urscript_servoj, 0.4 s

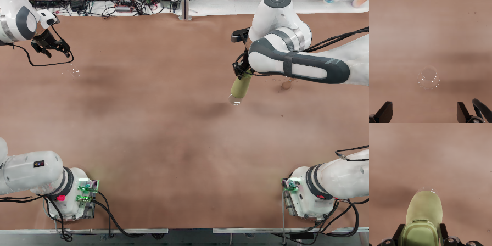R joints 19 -6 16 -129 2 123 18, 409 -237 261, -3 -2 -100, 28 -96 1, 44. L joints 12 14 -4 -118 0 133 7, 575 615 170, 0 0 -100, 1 -100 0, 81. Camera -87 14 1043, 34 0 -94, 0 -100 0
servoj([0.3246, -0.1074, 0.2730, -2.2523, 0.0283, 2.1480, 0.3147]) # right
rq_move(124) # right
servoj([0.2037, 0.2418, -0.0706, -2.0616, 0.0067, 2.3255, 0.1213]) # left
rq_move(12) # left

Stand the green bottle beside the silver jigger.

servoj([0.2656, -0.1502, 0.2005, -2.2980, 0.0264, 2.1797, 0.2116]) # right
rq_move(245) # right
rq_move(13) # left
